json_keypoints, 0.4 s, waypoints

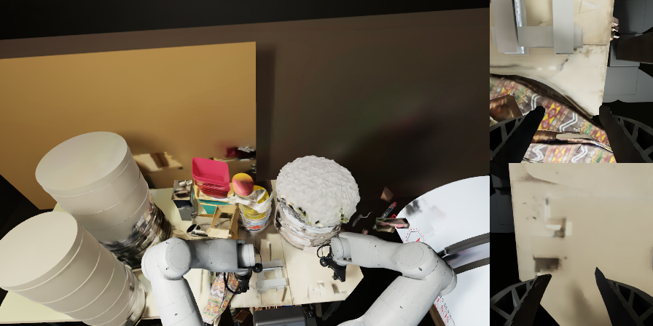R 340 -330 99, 0 0 -100, 100 -1 0, 50. L 329 76 141, 0 0 -100, -100 0 0, 59. Camera -63 68 1275, 70 -4 -71, -9 -100 -3
{"right": {"points": [340.3, -329.9, 219.5, 304.7, -329.3, 99.6, 374.9, -329.8, 99.3]}, "left": {"points": [328.1, 76.4, 260.9, 289.2, 76.1, 140.8, 368.1, 76.1, 141.1]}}

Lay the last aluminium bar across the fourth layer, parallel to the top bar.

{"done": true}
